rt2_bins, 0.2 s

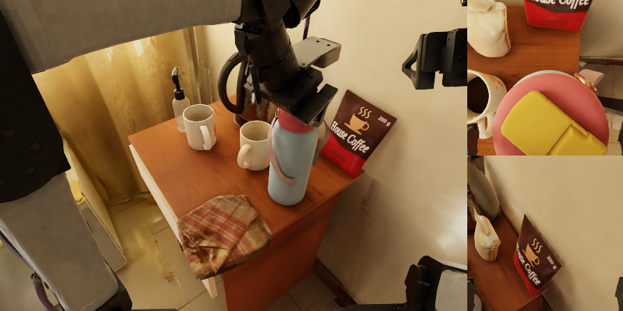R 271 -275 316, 85 0 -53, 0 -100 1, 90. L 289 -73 236, 30 -41 -86, -80 -60 1, 89. Camera -110 31 510, 72 1 -69, -1 -100 -3

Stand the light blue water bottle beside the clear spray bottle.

0 128 128 128 128 128 128 0 128 128 129 128 128 128 1
